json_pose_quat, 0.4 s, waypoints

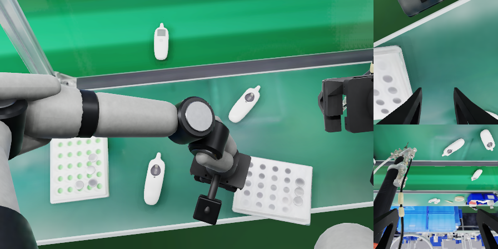R 278 -245 362, 56 2 -83, -2 100 0, 89. L 277 -68 70, 4 1 -100, 39 92 2, 36. Camera 11 20 860, 45 -4 -89, -10 -100 0
{"right": {"position": [0.278, -0.245, 0.362], "rotation": [0.293, -0.011, 0.956, 0.005], "gripper": 0.089}, "left": {"position": [0.277, -0.068, 0.070], "rotation": [0.019, 0.200, 0.980, 0.008], "gripper": 0.036}}

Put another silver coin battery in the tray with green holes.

{"left": {"position": [0.223, -0.218, 0.067], "rotation": [0.024, 0.164, 0.986, 0.000], "gripper": 0.037}}
